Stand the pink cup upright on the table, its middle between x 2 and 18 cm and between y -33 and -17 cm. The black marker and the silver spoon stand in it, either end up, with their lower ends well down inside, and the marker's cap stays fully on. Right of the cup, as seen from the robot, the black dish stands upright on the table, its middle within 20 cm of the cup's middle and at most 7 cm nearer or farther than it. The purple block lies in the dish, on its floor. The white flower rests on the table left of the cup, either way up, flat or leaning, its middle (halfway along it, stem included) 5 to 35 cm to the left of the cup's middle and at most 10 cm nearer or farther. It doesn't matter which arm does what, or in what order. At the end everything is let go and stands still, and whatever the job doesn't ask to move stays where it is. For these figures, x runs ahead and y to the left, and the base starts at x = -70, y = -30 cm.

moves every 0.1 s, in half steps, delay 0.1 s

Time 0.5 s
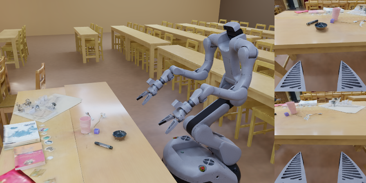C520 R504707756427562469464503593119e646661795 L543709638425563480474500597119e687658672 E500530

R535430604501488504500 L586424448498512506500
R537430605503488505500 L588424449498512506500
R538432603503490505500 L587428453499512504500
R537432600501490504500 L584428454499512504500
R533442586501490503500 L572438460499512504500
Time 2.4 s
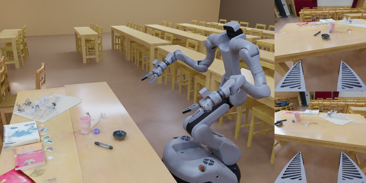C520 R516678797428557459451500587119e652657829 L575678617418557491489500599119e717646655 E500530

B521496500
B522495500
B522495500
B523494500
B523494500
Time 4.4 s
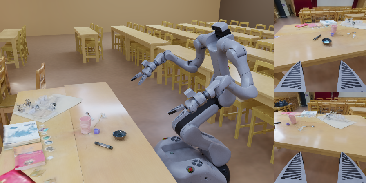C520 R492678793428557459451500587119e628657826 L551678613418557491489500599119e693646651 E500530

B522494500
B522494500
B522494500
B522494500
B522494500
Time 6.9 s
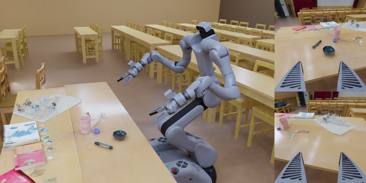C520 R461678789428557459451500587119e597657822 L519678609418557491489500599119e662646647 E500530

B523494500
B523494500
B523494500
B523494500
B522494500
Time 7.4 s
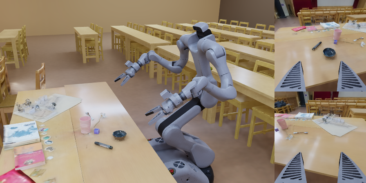C520 R454678788428557459451500587119e590657821 L513678608418557491489500599119e656646646 E500530

B522494500
B522494500
B522494500
B522494500
B523494500
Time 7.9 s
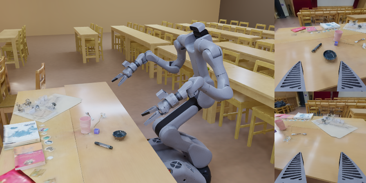C520 R448678787428557459451500587119e584657820 L507678608418557491489500599119e649646645 E500530

B523494500
B523495500
B523495500
B522495500
B522494500
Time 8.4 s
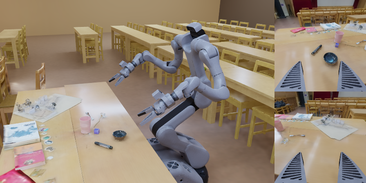C520 R442678786428557459451500587119e578657819 L501678607418557491489500599119e643646645 E500530

B522494500
B522494500
B522494500
B523494500
B523494500
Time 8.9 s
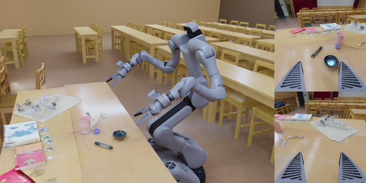C520 R436678785428557459451500587119e572657818 L495678606418557491489500599119e637646644 E500530

B523494500
B523494500
B522494500
B522494500
B522494500
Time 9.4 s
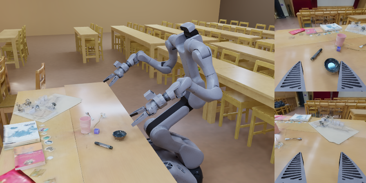C520 R429678784428557459451500587119e566657817 L488678605418557491489500599119e631646643 E500530

B522494500
B522494500
B522495500
B522495500
B523495500
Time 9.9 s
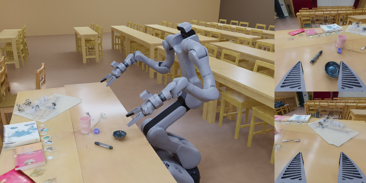C520 R423678784428557459451500587119e559657816 L482678604418557491489500599119e625646642 E500530

B523494500
B523494500
B523494500
B522494500
B522494500
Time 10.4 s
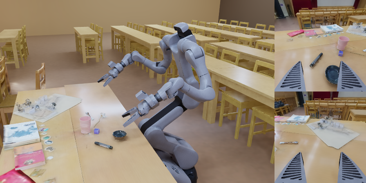C520 R418678783428557459451500587119e554657816 L476678603418557491489500599119e619646641 E500530

B522494500
B522494500
B522494500
B522494500
B523494500
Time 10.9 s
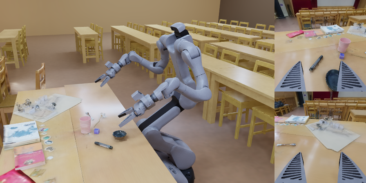C520 R411678782428557459451500587119e547657815 L470678602418557491489500599119e612646640 E500530

B523494500
B523495500
B523495500
B522495500
B522494500
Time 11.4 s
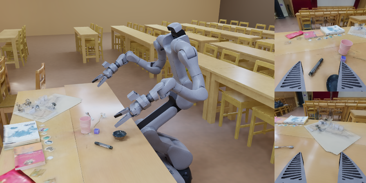C520 R405678781428557459451500587119e541657814 L463678601418557491489500599119e606646639 E500530

B522494500
B522494500
B522494500
B522494500
B522494500
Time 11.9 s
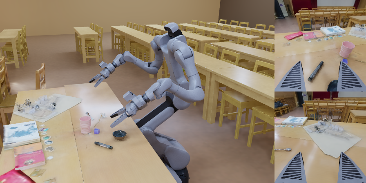C520 R399678780428557459451500587119e535657813 L457678601418557491489500599119e600646639 E500530

B523494500
B518495500
B513496500
B508497500
B505498500
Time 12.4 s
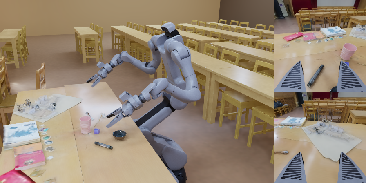C520 R394678779428557459451500587119e530657813 L452678600418557491489500599119e595646638 E500530

hold
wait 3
R509502484499494502500
R516504470499486502500
R532510439500480500500
R544514416500478500500
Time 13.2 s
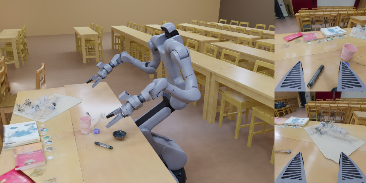C520 R396679774431556454445500583119e531656813 L452678600418557491489500599119e595646638 E500530

R557514390500476500500
R562516379500474500500
R562516379502474501500
R561516383501476503500
R559514383501478503500
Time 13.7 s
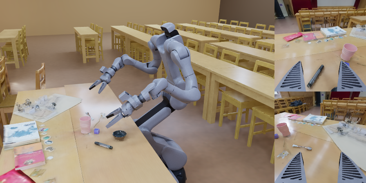C520 R412684744443557440428501569119e535657813 L452678600418557491489500599119e595646638 E500530

R559514383501478503500
R557510384501478503500
R555508383499480502500
R553508383499480502500
R555510381499480502500
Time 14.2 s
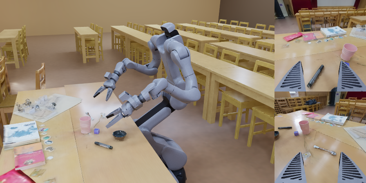C520 R427688716455557431417501555119e536658809 L452678600418557491489500599119e595646638 E500530

R553512383501480503500
R552512385501480503500
R550512386499480502500
R548512383499480502500
R547508381499480502500
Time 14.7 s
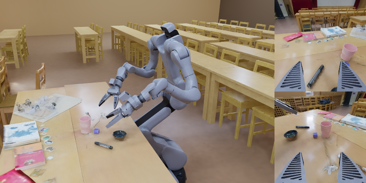C520 R445694683471557423407501536119e530660800 L452678600418557491489500599119e595646638 E500530

R548506379499480502500
R548506379499480504500
R548506377499478504500
R548506377499478504500
R547506376499478502500
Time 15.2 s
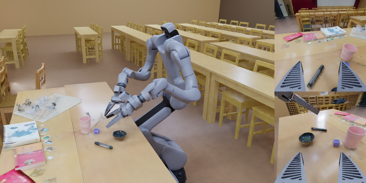C520 R460699653486558420402501518119e521661786 L452678600418557491489500599119e595646638 E500530

R543504388497480501500
R533502399497482501500
R522504427497488501500
R508502448499492504500
R504502474
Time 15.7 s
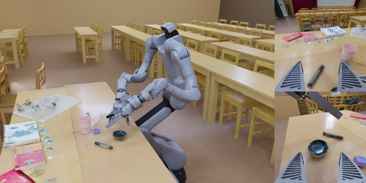C520 R468702633497558418400501505119e515659774 L452678600418557491489500599119e595646638 E500530

R502496488
R501496496
R501496496
R501498496
R501498496
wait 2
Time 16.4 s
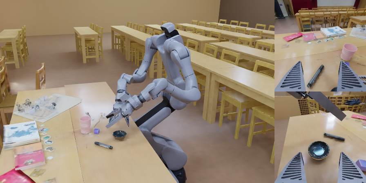C520 R468701631497557418400500504119e515658771 L452678600418557491489500599119e595646638 E500530

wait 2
R508510490
R513520481501500498500
R509534461
R501542444
R498532447
R497520459
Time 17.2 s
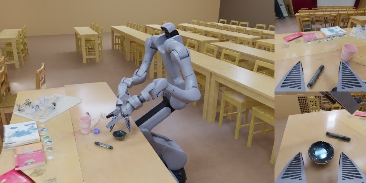C520 R470710622498558418400501504119e515657765 L452678600418557491489500599119e595646638 E500530

R497514472
R496510480
R497504489500500500460
R497500495500500500460
R498500499500500500460
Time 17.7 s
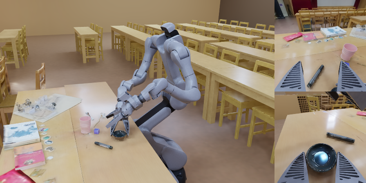C520 R470712618498558418400501504098e515655760 L452678600418557491489500599119e595646638 E500530

R500500500500500500460
R500500500498500499460
R500500500498500499460
R499490502
R499480504
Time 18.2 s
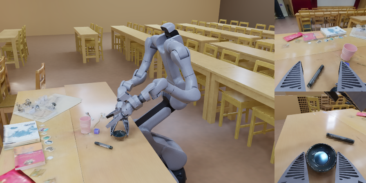C520 R470711618498557418400500503098e515656761 L452678600418557491489500599119e595646638 E500530

R496458520500506500490
R493442535500512500490
R485462577500518500490
R480488613502522501490
R479508636503524499490
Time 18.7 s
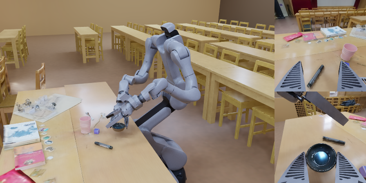C520 R467700630488556418401500514098e521659770 L452678600418557491489500599119e595646638 E500530

R482510639503522499490
R483514642503522499490
R484512640503522499490
R488512639501522498490
R492512636501522496490
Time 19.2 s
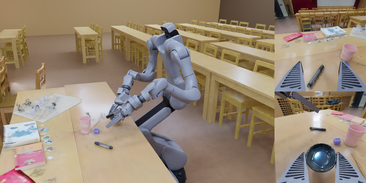C520 R459700664472557423406499534098e536661791 L452678600418557491489500599119e595646638 E500530

R496516616501518496490
R498518598501516498490
R501526561500510500490
R507532532499506497490
R502522513
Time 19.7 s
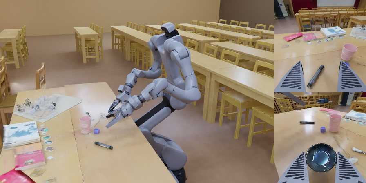C520 R458705684463557427410500545098e548659804 L452678600418557491489500599119e595646638 E500530

R501508504
hold
hold
R500510500
R501522498
R501526498
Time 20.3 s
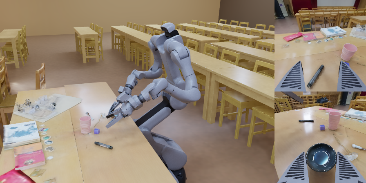C520 R457708685463557427411501545098e550658804 L452678600418557491489500599119e595646638 E500530

R501524496
R501514498500500500518
R500504500499500502518
R500498500499500502517
hold
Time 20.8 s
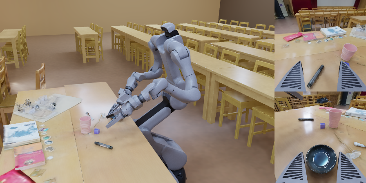C520 R458711684463557426411501545113e550658804 L452678600418557491489500599119e595646638 E500530

hold
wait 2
R502488507
R505472512503500499500
R498448525507496498492
R493432534508494496492
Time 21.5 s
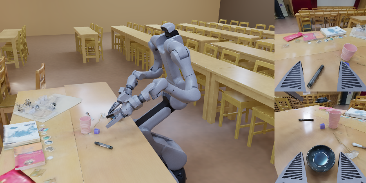C520 R458706687464559428410500544111e546658805 L452678600418557491489500599119e595646638 E500530

R459448529512490495471
R433476518519486494476
R408482518521486494466
R401482518521486494478
R406484518519486494474
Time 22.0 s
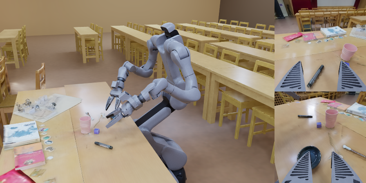C520 R447701693475570433406501535061e524659803 L452678600418557491489500599119e595646638 E500530

R406482518518488495487
R429492506513492498490
R451500497509494499500
R479500493
R489492494
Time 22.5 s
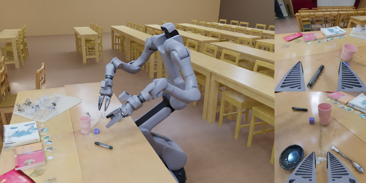C520 R431701695483579441404500528038e498652800 L452678600418557491489500599119e595646638 E500530

R502496494
R506498496
R504498495
R503498497
hold
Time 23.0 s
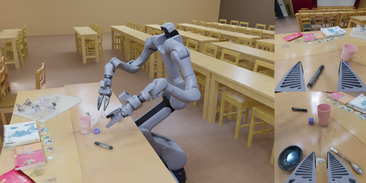C520 R431700695484579441404501527038e498652798 L452678600418557491489500599119e595646638 E500530

hold
R501512490500504500500
R500524481500506500500
R497546470502508501500
R491558463502508501500
R493550464
R490536474
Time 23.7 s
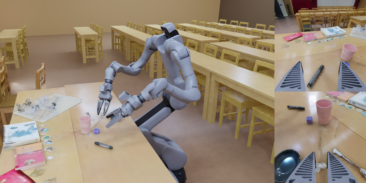C520 R430710687481579442405501531038e500654793 L452678600418557491489500599119e595646638 E500530

R490524484
R489516488
R491508495501502503462
R492502499501502503462
R493500502500500500482
